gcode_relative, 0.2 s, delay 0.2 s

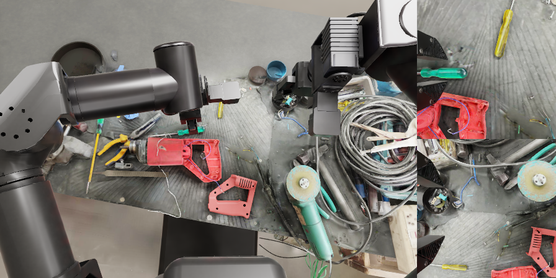R 454 -168 214, 0 0 -100, 0 100 0, 70. L 417 90 50, -10 -2 -100, -97 -23 10, 31. Camera 215 24 866, 19 2 -98, 9 -100 0

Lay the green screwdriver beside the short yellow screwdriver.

T1 G91 G1 X0.0 Y0.0 Z0.0 A0.0 B0.0 C0.0 S70.4
T2 G91 G1 X0.5 Y0.9 Z-2.3 A0.2 B-0.1 C0.0 S31.7
